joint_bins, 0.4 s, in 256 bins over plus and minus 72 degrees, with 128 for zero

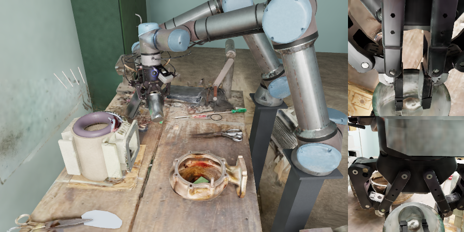R joints 80 -55 81 -71 -32 41, 617 6 188, -23 89 -39, 97 25 0, 17. L joints 57 -65 84 -102 -85 -137, 607 46 169, -4 14 -99, -97 -26 1, 64. Camera 555 996 713, -2 -84 -53, -100 3 0

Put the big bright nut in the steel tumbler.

128 128 128 128 128 128 94 128 128 128 128 128 128 72
